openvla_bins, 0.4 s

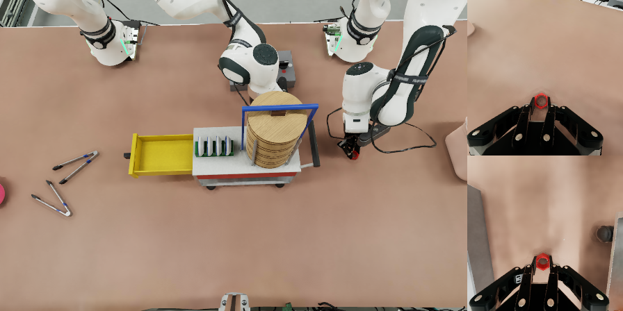R 96 -159 1032, 3 34 94, 5 94 -34, 32. L 452 -8 971, 26 69 68, -86 48 -16, 32. Camera 933, -2 -35 -94

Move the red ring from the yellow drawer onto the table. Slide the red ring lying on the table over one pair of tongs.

129 128 128 128 128 128 0 128 128 128 128 128 128 1
